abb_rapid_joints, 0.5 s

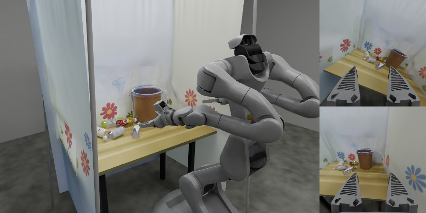R joints -143 4 8 -167 4 -23 8, 225 -253 308, 94 2 -33, 2 -100 0, 119. L joints 141 -18 -10 -168 -18 31 -12, 220 259 301, 94 0 -35, 12 -94 32, 119. Base. Camera -785 946 820, 75 -57 -34, -61 -80 0
T_ROB_R: MoveAbsJ [-142.8,4.3,8.3,-166.8,4.4,-23.2,7.6], vmax, fine, tool0;
T_ROB_R: g_MoveTo 119.2;
T_ROB_L: MoveAbsJ [140.9,-18.3,-9.9,-167.9,-17.9,31.1,-11.8], vmax, fine, tool0;
T_ROB_L: g_MoveTo 118.7;
Set_base [0.0,0.0,0.0];

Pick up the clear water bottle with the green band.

Set_base [24.6,2.0,-0.4];
